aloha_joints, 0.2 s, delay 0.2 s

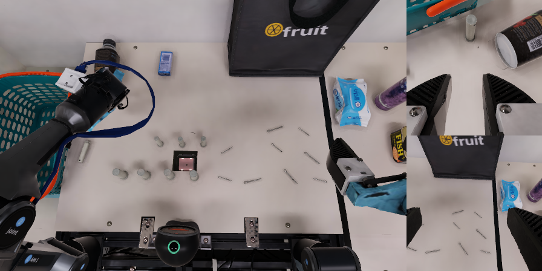R joints 1 40 -68 0 71 0, 199 -282 332, 77 2 -64, 4 -100 2, 96. L joints -23 105 -72 34 62 -104, 380 262 77, 26 43 -87, 90 -42 6, 33. Camera 107 -24 691, 29 1 -96, 1 -100 -1
[-0.406, 1.831, -1.259, 0.598, 1.075, -1.816, 0.35, 0.010, 0.699, -1.178, -0.008, 1.247, -0.009, 1.00]

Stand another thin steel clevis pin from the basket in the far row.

[-0.386, 1.890, -1.334, 0.630, 1.118, -1.918, 0.34, 0.010, 0.699, -1.178, -0.008, 1.247, -0.009, 1.00]
